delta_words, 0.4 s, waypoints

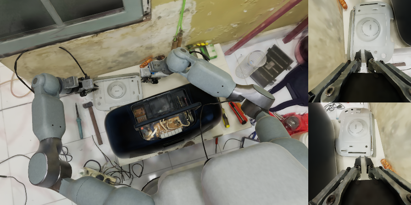R -58 1113 401, -54 84 1, -19 -13 97, 11. L -291 1120 364, 48 85 24, 19 17 -97, 11. Camera 1192, 0 97 25, 100 0 0

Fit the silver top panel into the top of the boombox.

R right 2 down 24 near 6 tipaway 0 L left 24 near 5 ccw 1
